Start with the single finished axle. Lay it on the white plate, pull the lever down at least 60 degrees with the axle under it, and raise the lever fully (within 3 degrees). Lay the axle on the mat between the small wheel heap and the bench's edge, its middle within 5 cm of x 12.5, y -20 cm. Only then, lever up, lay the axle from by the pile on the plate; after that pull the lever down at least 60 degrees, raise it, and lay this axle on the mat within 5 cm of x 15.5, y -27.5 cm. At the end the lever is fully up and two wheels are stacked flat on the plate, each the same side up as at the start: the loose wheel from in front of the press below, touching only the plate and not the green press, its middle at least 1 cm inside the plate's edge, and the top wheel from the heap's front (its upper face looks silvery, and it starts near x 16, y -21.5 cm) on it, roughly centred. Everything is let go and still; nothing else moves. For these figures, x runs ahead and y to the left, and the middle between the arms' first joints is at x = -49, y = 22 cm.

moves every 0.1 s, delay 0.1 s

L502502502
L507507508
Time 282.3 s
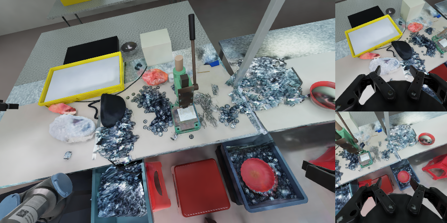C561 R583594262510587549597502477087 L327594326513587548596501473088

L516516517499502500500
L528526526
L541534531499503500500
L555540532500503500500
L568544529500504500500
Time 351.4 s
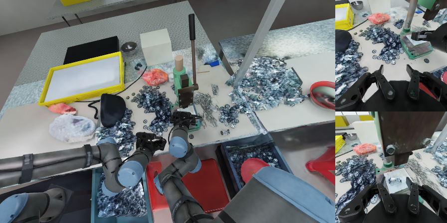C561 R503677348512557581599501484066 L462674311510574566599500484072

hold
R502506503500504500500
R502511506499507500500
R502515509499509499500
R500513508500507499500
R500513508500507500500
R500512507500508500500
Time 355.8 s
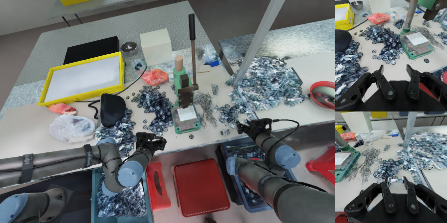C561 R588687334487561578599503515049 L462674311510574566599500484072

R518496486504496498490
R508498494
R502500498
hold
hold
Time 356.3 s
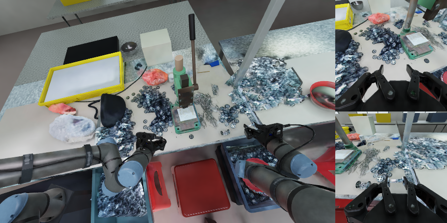C561 R594685329484558580598500520049 L462674311510574566599500484072

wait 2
L506501502
L523504506501500500500
L547509511502500500500
L567515514503500500500
L578520514503500499500
L582525511503500499500
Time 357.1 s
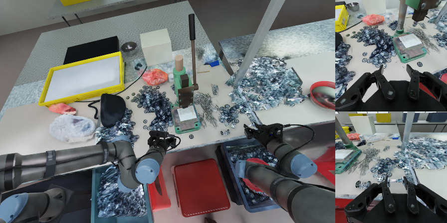C561 R594685329484558580598500520049 L479677315511573568599500484072

L578529506503500499500
L568529502503500500500
L553526499
L534517498
L515509498
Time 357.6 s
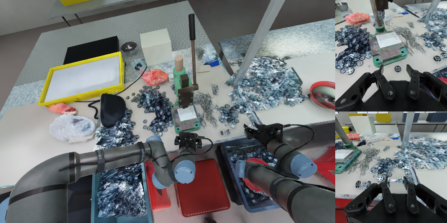C561 R594685329484558580598500520049 L510689317511570571599500484072

L503502499
hold
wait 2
R499505500
R499510501
R498514502 L500506502501500500472
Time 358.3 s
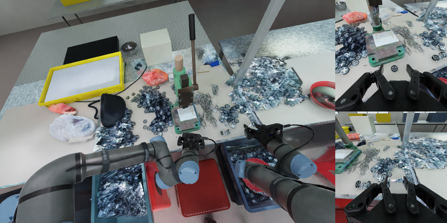C561 R594686329484558580598500520049 L512690317511570571599500484072

R498514503 L501512504501500500472
R498514503 L501516506501500500473
R498514502 L502515507500500500490
R498514502 L502515507
R498513502 L502515507
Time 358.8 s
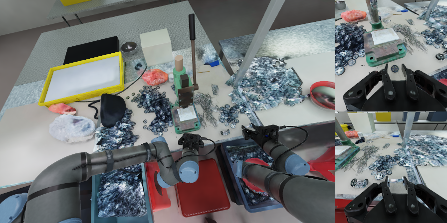C561 R594692330484558580598500520049 L512695318511569571599500484044

R499511502 L501512505
R498510502 L501508504
R499507501 L501505502
R499506501 L501504503
R499503501500500501514 L501503502500500500460
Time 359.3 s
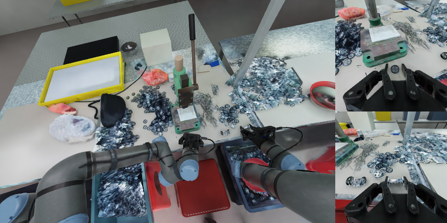C561 R593697331484558580598500520049 L513700320511569571599500484044

R499502501500500500513 L501502502500500500460
R499501500499500500513 L500501500500500500460
R500501499499500500510 L499501499499500500473
L500500500499500500474
L500500500499500500474
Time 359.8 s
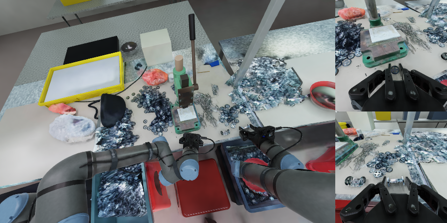C561 R593698331484558580598500520062 L513700320511569571599500485027

R501494498 L500495499
R501488497 L500490499
R501484496 L500486498
R501483496 L500484498
R501484496 L500484498
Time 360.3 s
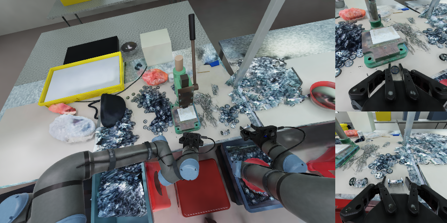C561 R593694330484558580598500520062 L513697320511570571599501485027

R501484496 L500484499
R501484496 L500484498
R501485496 L500486498
R501485496 L500486498
R500486496 L501486499
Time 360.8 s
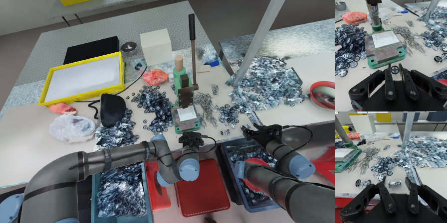C561 R594687329484558580598500520062 L512691319511570571599501484027

R500490497 L501489499
R500496499 L501494500
L501496500
L500497500
L500497500
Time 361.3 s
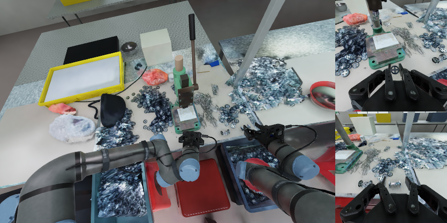C561 R594683328484558580598500520062 L513688319511570571599500484027

hold
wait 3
L499491528500497500490
L494475579500493500490
L489469601500491500490
L490483566500494500490
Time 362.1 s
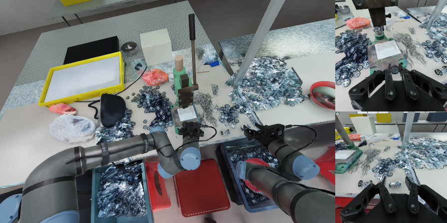C561 R594684328484558580598500520062 L512682335508569572599500490027

L496498519
L499504500
L499504500
L499504500
L500503500
L500502500
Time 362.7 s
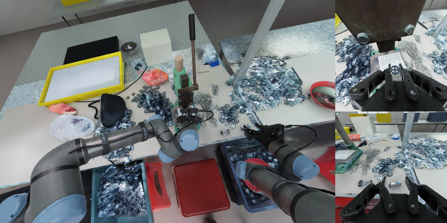C561 R594684328484558580598500520062 L510679345505569572600500493027

hold
hold
hold
R499501501499502500500
R495504504496506502500
R488507508492511503500
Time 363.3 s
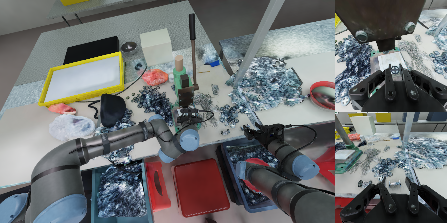C561 R594684328485559580598501518062 L510679345505569572600500493027

R482510510488516505500
R477509510486521504500
R476507508487524503500
R474503505489525500500
R476498502492524498500
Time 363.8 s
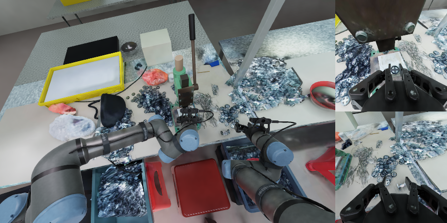C561 R586687332503572569599507488062 L510679345505569572600500493027

R477493499495523497500
R480489498498520496500
R484489497500515496500
R490492498500509497500
R496497498500504499500
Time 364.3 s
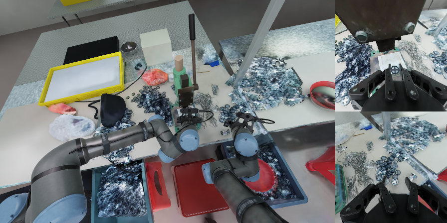C561 R577684332527575560591501458062 L510679345505569572600500493027

R498499500
hold
hold
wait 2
R500506501500500500481
R501512502500500500481
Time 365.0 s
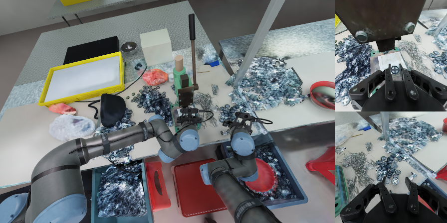C561 R576684332529575560590500456062 L510679345505569572600500493027

R502517502500500500482
R503514502
R503514502 L499505503
R502515502 L499511505
R502517502 L499516507
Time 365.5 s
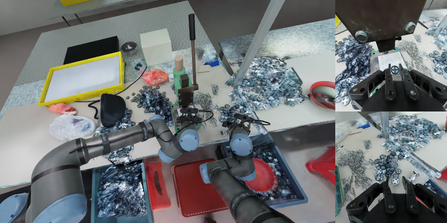C561 R577689333529575560590500456043 L510680346505569572600500493027

R502514502 L499514506
R502513502 L499512506
R502513502 L499511505
R502511501 L499510504
R502507501 L500506503
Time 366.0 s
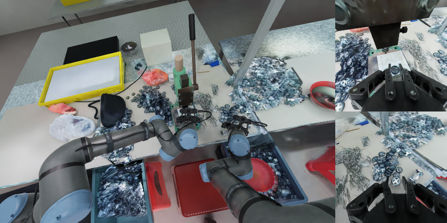C561 R577695334529575560590500456043 L509686348505569572600500493027

R501504500 L500504502
R501505500 L500504501
R501504500500500500484 L499504501500500500540
R501503500500500500484 L499503500500500500540
R501502500500500500484 L499503500500500500540
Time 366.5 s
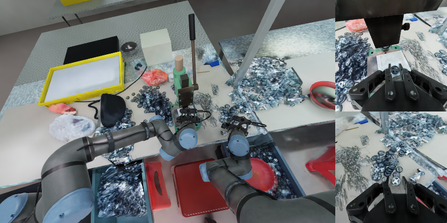C561 R577697334529575560590500456036 L509687349505569572600500493031

L500502499500500500540
L500502500500500500539
L500502499500500500525
R500495499 L501496496500500500512
R499489498 L501491494
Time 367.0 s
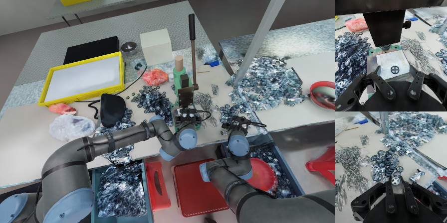C561 R578697334529575560590500456027 L509687349505569572600500493087

R499483498 L502486491
R499482498 L502483492
R499482498 L502483491
R498483498 L501484492
R498483498500500500473 L502484492
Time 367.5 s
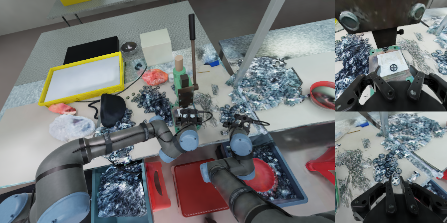C561 R577691333529575560590500456027 L510683346505569572600500493087

R498484498500500500473 L502484492
R499489498500500500473 L502488495
R499495499 L501492498
L500497500
L500497500
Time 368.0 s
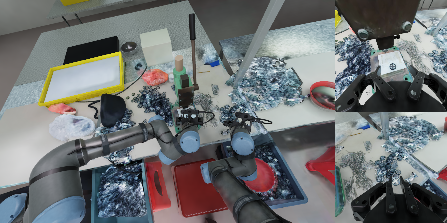C561 R577686333529575560590500456027 L510679343505569572600500493087

L500497500
L500497500
hold
hold
hold
hold
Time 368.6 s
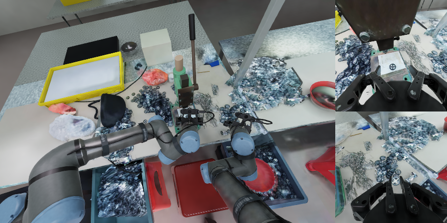C561 R577686333529575560590500456027 L510678343505569572600500493087

L498500498
L491498493499501501500
L480495486
L469493478498502500500
L460493471498502500500
L451493465498503500500
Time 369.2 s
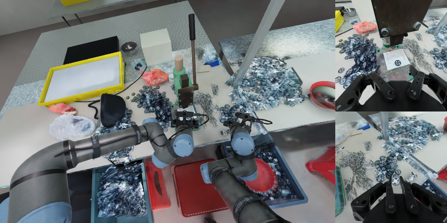C561 R577686333529575560590500456027 L502676338506570571600500492087

L444493461498503500500
L440494458498504500500
L439496458497503500500
L441498460497503500500
L447500465498502500500
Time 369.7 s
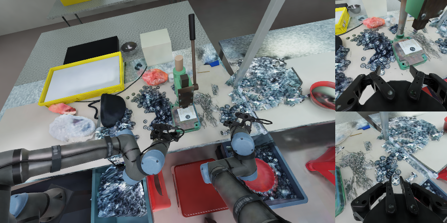C561 R577686333529575560590500456027 L476674320509573568599500487087

L458501473499502500500
L473501483
L489500492
L498500498
hold
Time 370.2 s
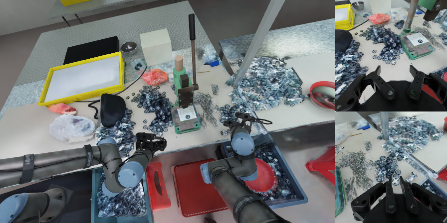C561 R577686333529575560590500456027 L462674311510574567599500485087

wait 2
R481498506500495500490
R433494516501483500490
R372488523502468500490
R398490516502475500490
R386490508502472500490
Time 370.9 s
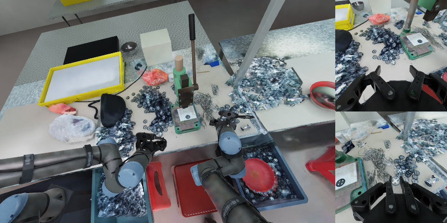C561 R550683338514574566598500478027 L462674311510574567599500485087

R387489499502472500490
R380488496502470500490
R443495496501486499490
R485498500501496500490
hold
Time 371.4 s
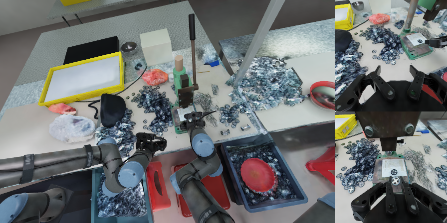C561 R510680338491573568599500512027 L462674311510574567599500485087

hold
hold
hold
hold
hold
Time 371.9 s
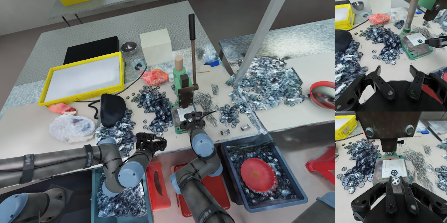C561 R510680338491572569599500513027 L462674311510574567599500485087

hold
R499502505
R497505511
R496506515
R497506513
R497506512
R497507512
R497508513
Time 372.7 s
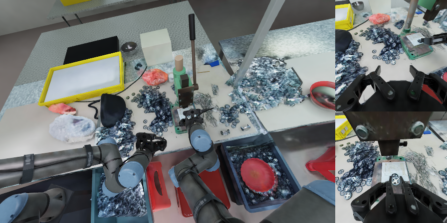C561 R509682344491572569599500513027 L462674311510574567599500485087

R498509511
R499507507
R499504504
R500502503
R499502504
